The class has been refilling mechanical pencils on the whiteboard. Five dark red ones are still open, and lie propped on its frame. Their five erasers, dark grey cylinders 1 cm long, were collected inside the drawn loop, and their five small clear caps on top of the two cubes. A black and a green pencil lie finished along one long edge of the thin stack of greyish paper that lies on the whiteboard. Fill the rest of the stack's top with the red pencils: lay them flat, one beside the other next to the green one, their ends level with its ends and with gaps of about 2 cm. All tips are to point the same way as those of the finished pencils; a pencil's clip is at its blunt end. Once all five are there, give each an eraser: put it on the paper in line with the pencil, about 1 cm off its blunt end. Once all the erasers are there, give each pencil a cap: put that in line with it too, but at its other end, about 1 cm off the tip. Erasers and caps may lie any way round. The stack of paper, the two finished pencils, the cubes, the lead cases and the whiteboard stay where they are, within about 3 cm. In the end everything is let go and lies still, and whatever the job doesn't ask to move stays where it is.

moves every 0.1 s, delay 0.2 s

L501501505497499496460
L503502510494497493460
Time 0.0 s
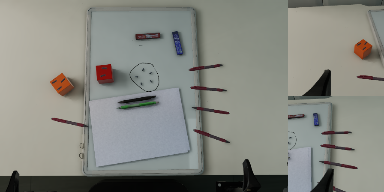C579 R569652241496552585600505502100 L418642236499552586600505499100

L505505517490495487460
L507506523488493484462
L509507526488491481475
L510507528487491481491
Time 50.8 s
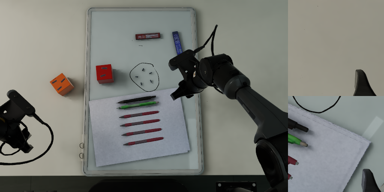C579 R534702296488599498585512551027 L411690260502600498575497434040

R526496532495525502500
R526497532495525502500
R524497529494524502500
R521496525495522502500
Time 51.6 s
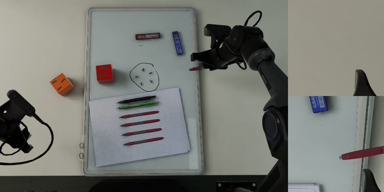C579 R549703314482598497598518500027 L411690260502600498575497434040

R506495508497509501500
R503495505494527500500
R501495502490547499500
R500496501487564499500
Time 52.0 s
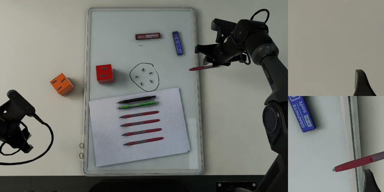C579 R552703317481598496597519485027 L411690260502600498575497434040

R499496500486570499500
R499496500486571498500
R500496499485571498500
R500499499490548499500
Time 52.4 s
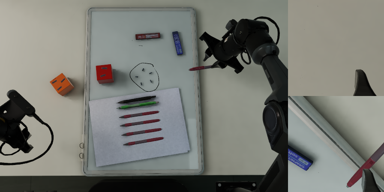C579 R552703318480598496566511426027 L411690260502600498575497434040

R499502498494525499500
R498504498498506499500
R498507498
R498509498
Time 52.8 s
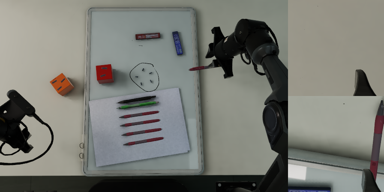C579 R553703319479598497520501402027 L411690260502600498575497434040

R498507498
R498504498
R498501498
R498500499
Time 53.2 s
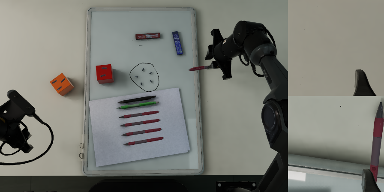C579 R553705318480598496520500402027 L411690260502600498575497434040

R498499499
R498499499
R498499499
hold
hold
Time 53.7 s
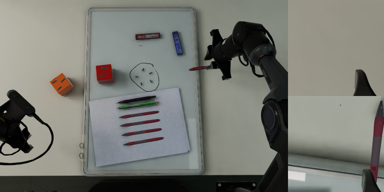C579 R552706318480598496520500402027 L411690260502600498575497434040

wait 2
R503511501500501500500
R505522501
R505527501
R505527501
R504520501
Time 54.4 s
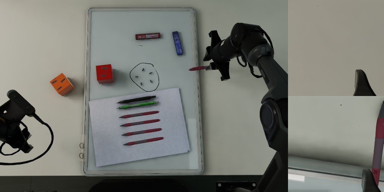C579 R552709318480598495521500402027 L411690260502600498575497434040

R504514501500502500500
R503509501
R502506501
R502503501500502501473
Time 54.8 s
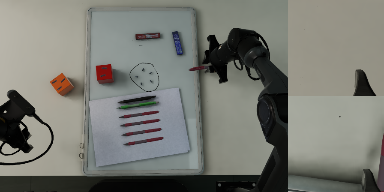C579 R553715318481598495521499402027 L411690260502600498575497434040

R502500501500502501473
R502488501500502501486
R502476501500502501491
R496469493502494500491
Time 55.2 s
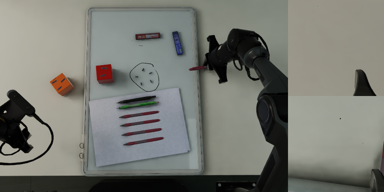C579 R553716318481598495521499402009 L411690260502600498575497434040

R490464486504485499491
R483472476505479499491
R477482468505475498491
R475491465505474498491
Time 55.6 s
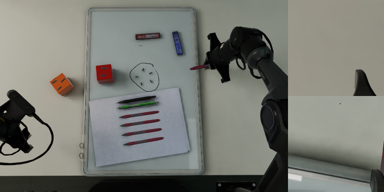C579 R551708316481598497528502404009 L411690260502600498575497434040

R475494467506474498491
R475495470507474498491
R475496470507474498491
R475496470507474498491
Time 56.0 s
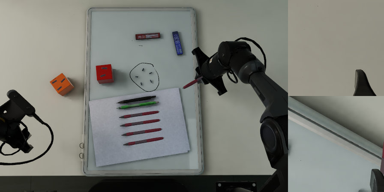C579 R542705303484598494554504416009 L411690260502600498575497434040

R475496470507474498491
R475496470506474498491
R475496470506474498491
R475496470506474498491
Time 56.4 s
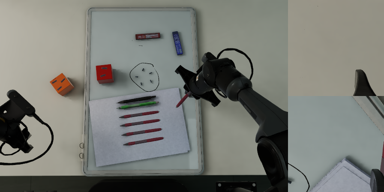C579 R534705291487599494576506436009 L411690260502600498575497434040

R474496470506474498491
R474497470505474499491
R474497469505474499491
R474497469505474499491
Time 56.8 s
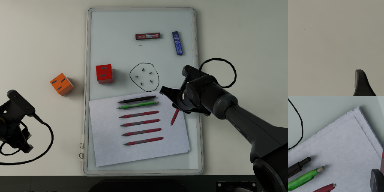C579 R525705280491599495592506461009 L411690260502600498575497434040

R474497469505474498491
R474497469504474498491
R474497469504475499491
R474497469504475499492
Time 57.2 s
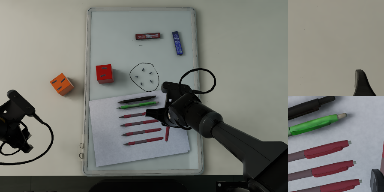C579 R517705268495600496599505490009 L411690260502600498575497434040

R474497469504474499491
R473497469503474499491
R474497469503474498491
R482497480502483499491
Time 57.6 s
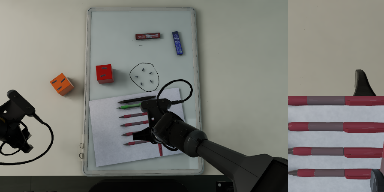C579 R508705257498600498598503519009 L411690260502600498575497434040

R483498483502484499491
R484499484501485498491
R486499487501487498491
R492499493501469498491
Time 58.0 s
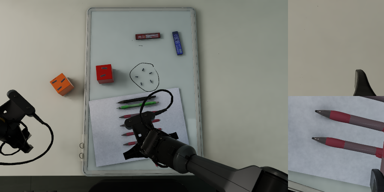C579 R502704249498600499592502540009 L411690260502600498575497434040

R497499499501450499491
R498499501501434499492
R498499502501428499492
R498499502501428499492
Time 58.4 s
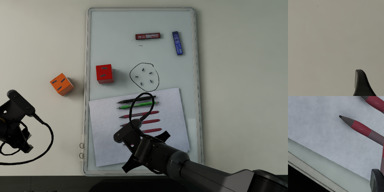C579 R500704246500600500570500571009 L411690260502600498575497434040

R498499502501428499492
R498506502500451499492
R498511501500475499491
R498513501499494500491
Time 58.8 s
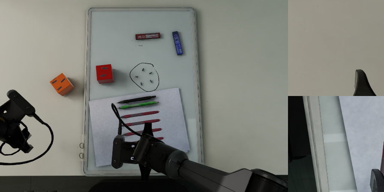C579 R500704247500600501505499600009 L411690260502600498575497434040

R497509502
R497509502
R497509501
R498510500
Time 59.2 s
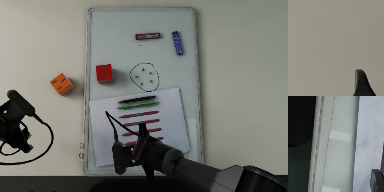C579 R500708246502600500483500598009 L411690260502600498575497434040

R499511500
R499511499
R499510499
R499506500
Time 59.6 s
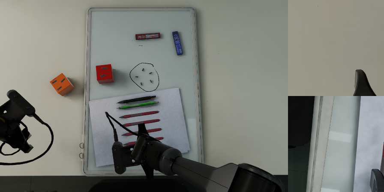C579 R500710247501600500483500598009 L411690260502600498575497434040

R499504500
R499502500
R500502500
hold
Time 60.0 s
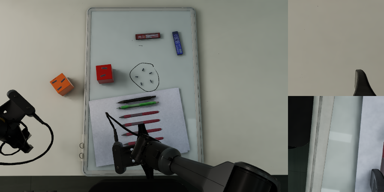C579 R500712246501600500482500598009 L411690260502600498575497434040

hold
hold
hold
hold
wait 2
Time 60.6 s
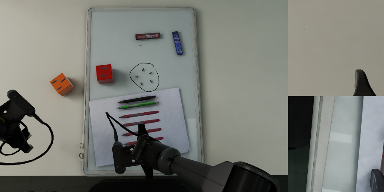C579 R500712246501600500483500599009 L411690260502600498575497434040

R500499501500500500514
R500497501500500500513
R500486500500500500510
R500475500500501500500
R499466509501509500500
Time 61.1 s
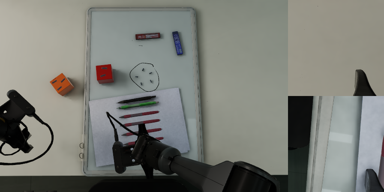C579 R500712246501600500484500599020 L411690260502600498575497434040

R499462518501517501500
R499468530501522501495
R501475537501524501495
R502483541501524501500
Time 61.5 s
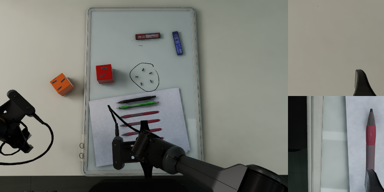C579 R500705249501600500495500600020 L411690260502600498575497434040

R502488542500524500500
R503492542500524500500
R504496542500524499500
R503496542500524500500
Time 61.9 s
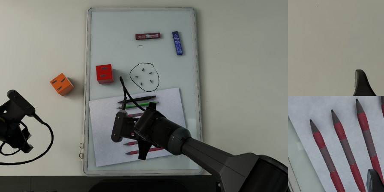C579 R501700262500600500523500597016 L411690260502600498575497434040

R503496542500524500500
R503496542500523500500
R504496542500524499500
R504496542500524499500
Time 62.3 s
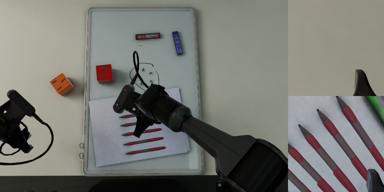C579 R502700276499600500549500587016 L411690260502600498575497434040

R504496542500524499500
R504497541500523500500
R504497537500521500500
R503496529500516499500
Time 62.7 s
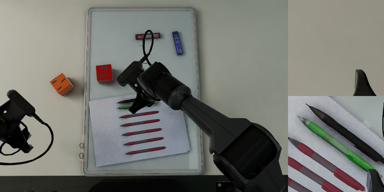C579 R503701289500600500571500571016 L411690260502600498575497434040

R502497523500514499500
R502497519500512499500
R502497517500511499500
R502497515500510499500
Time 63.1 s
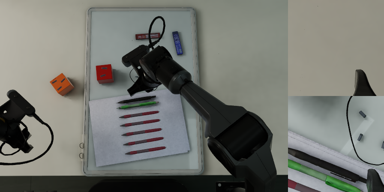C579 R503702299500600500583500555016 L411690260502600498575497434040

R502496512500508500500
R502498508500505500500
R501501506500503499500
R500503505501503499500
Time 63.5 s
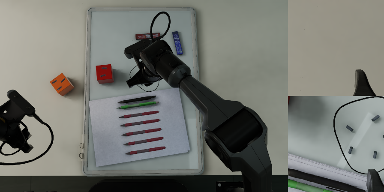C579 R504702303500600500589500546016 L411690260502600498575497434040

R500503504501503499500
R499501504
R500499504
R500497504
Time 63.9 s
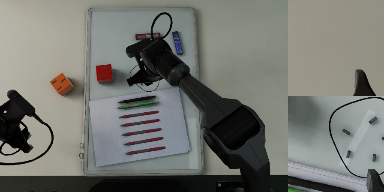C579 R504705303501600498590500543016 L411690260502600498575497434040

R499496504
R499495504
R500495504
R500496504
R500496503
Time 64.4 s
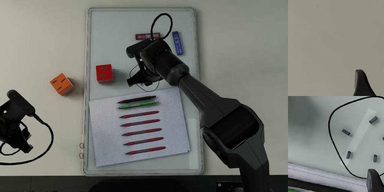C579 R504705303501600498591500542016 L411690260502600498575497434040

R500497502
hold
hold
hold
